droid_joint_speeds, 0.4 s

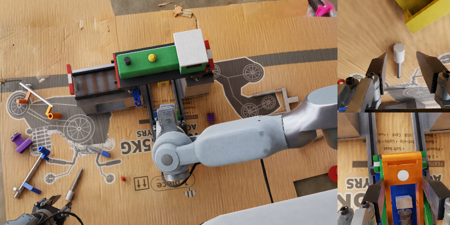R joints -21 74 -71 85 105 7 70, 386 1 75, 44 -7 -90, -7 -100 5, 46. L joints 91 -80 -56 -89 -148 -13 -56, 240 347 29, 37 -26 -89, 56 83 -1, 38. Camera 110 65 1206, 26 -6 -96, -22 -98 0

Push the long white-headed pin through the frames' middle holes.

[0.00, 0.00, 0.00, 0.00, 0.00, 0.00, 0.00, 0.99, -0.03, 0.05, 0.09, 0.07, -0.06, -0.04, 0.09, 0.63]
